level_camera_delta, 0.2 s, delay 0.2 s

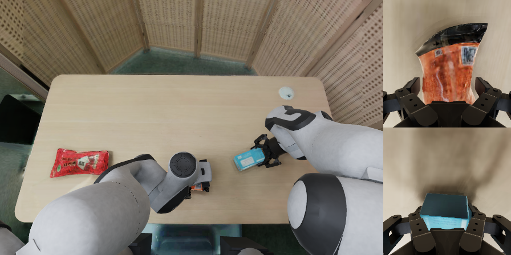R 284 885 205, -45 88 -16, 33 0 -94, 57. L -19 862 102, 1 100 0, 9 -1 -100, 85. Camera 903, 0 93 36, 100 0 0

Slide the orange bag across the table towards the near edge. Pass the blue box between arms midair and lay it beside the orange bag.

R500500500500500500499 L500501502500500500500
